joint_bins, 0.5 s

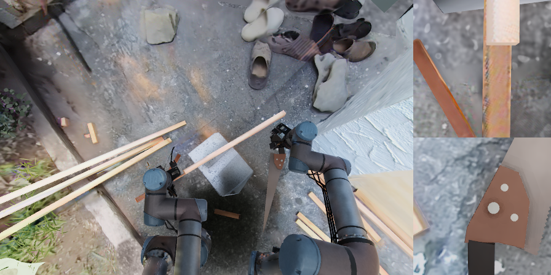R joints 89 -70 107 -126 -90 -21, 553 -94 67, -2 0 -100, -35 94 1, 87. L joints 102 -112 140 -118 -91 -121, 255 408 119, -1 0 -100, -72 -69 1, 55. Camera 276 230 1242, 19 5 -98, 23 -97 0

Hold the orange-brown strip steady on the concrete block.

128 128 128 128 128 128 254 129 128 130 126 128 127 44
